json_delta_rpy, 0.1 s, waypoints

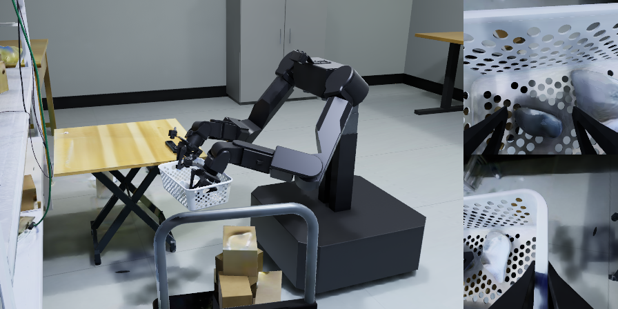R 592 19 532, 62 30 -73, 19 -95 -23, 11. L 580 196 495, 55 -5 -83, 3 -100 8, 73. Camera 987 1689 1200, -32 -88 -34, -94 34 0

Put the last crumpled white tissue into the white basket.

{"right": {"position": {"x": 0.2, "y": -0.6, "z": -0.5}, "rotation": {"roll": -0.1, "pitch": -0.3, "yaw": -0.1}, "grip": 0.00}, "left": {"position": {"x": -1.7, "y": -4.7, "z": 15.0}, "rotation": {"roll": -0.5, "pitch": 0.3, "yaw": -0.1}, "grip": 0.75}}
